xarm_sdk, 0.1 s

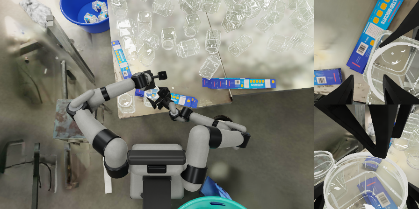R 390 21 225, 64 73 -26, 75 -66 -1, 88. L 433 37 268, 21 -21 -96, -96 -23 -16, 33. Camera -33 -3 1320, 31 0 -95, 0 -100 0
right.set_servo_cartesian([390.3, 21.2, 224.7, -178.4, -74.8, 47.1])
right.set_gripper_position(829)
left.set_servo_cartesian([433.5, 37.2, 267.7, -170.5, -14.2, -78.9])
left.set_gripper_position(308)

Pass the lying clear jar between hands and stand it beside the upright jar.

right.set_servo_cartesian([390.3, 21.1, 224.5, -178.6, -74.8, 47.3])
right.set_gripper_position(777)
left.set_servo_cartesian([434.5, 36.9, 262.1, -170.5, -14.3, -78.7])
left.set_gripper_position(321)
